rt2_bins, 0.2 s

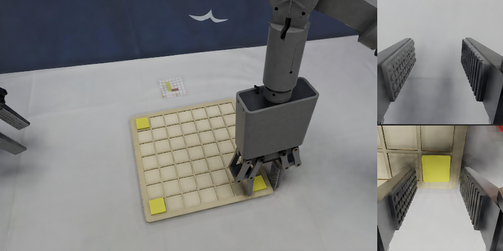R 399 -92 25, -16 -4 -99, 13 -99 2, 40. L 516 304 88, 0 -37 -93, -100 -5 2, 41. Camera 186 62 519, 58 -8 -81, -15 -99 -1

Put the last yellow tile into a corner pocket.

0 128 127 132 127 128 128 118 128 128 128 128 128 128 118
